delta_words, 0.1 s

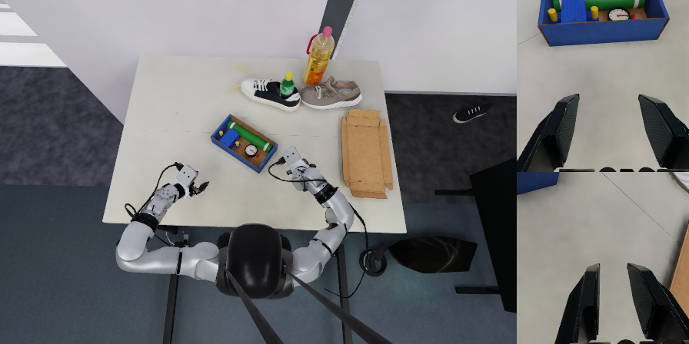R 173 903 348, 13 75 65, 80 -46 38, 23. L -188 881 279, 52 62 59, 76 0 -66, 53. Camera 1000, 2 95 33, 100 -2 0

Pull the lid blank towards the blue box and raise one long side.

R right 30 down 5 near 5 cw 6 tipright 5 open 1 L right 0 open 1
